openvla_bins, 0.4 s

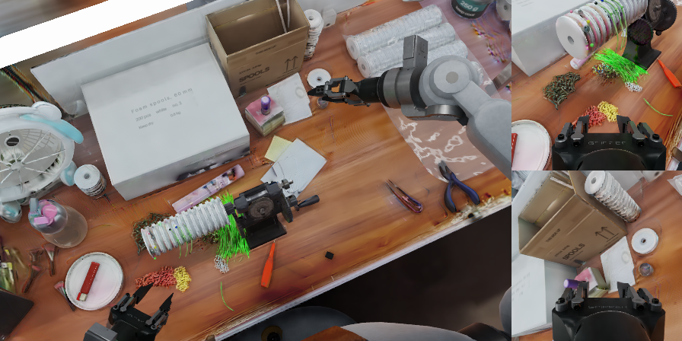R 135 -161 1021, -64 -6 77, 76 14 64, 44. L -186 237 936, 30 -34 89, 90 41 -15, 44. Camera 1018, 0 -35 -94

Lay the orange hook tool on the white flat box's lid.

140 130 130 171 140 91 113 174 127 131 127 132 138 112
